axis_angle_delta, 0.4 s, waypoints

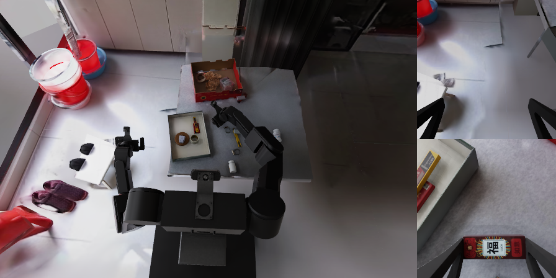R 614 -48 43, 32 34 -89, 73 -68 0, 66. L 432 408 100, 78 3 -62, 2 -100 -3, 99. Camera -160 -11 1255, 47 1 -88, 4 -100 1

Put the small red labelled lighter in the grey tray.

right position: -0.2 0.9 2.2; rotation: 0.69 -0.51 0.52 3.0; gripper: 2.4
left position: 0.0 0.0 0.0; rotation: -0.20 -0.98 0.00 0.1; gripper: 9.9
